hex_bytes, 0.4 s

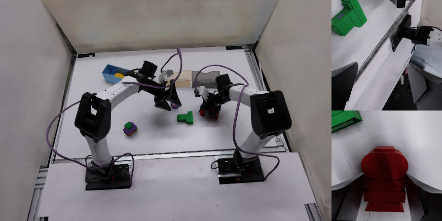R 208 910 500, -49 86 15, 31 1 95, 63. L 19 771 453, 82 56 -11, 54 -82 -20, 84. Camera 936, -2 88 48, 100 2 0

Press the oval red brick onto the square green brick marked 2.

89D7ED6B27F484C7F97027E580E8937FB80B809000
